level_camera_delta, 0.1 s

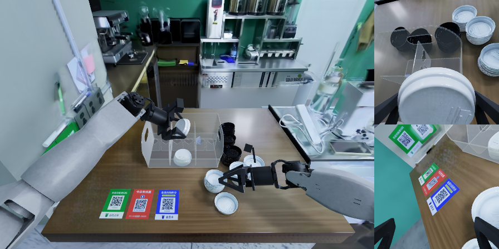R 123 497 394, -94 29 17, 33 64 69, 89. L -20 422 568, 75 62 23, 7 27 -96, 80. Base. Camera 635, 0 58 81, 100 0 0

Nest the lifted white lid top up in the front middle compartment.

R512507496507500486501 L497518512496498515495 B500500500
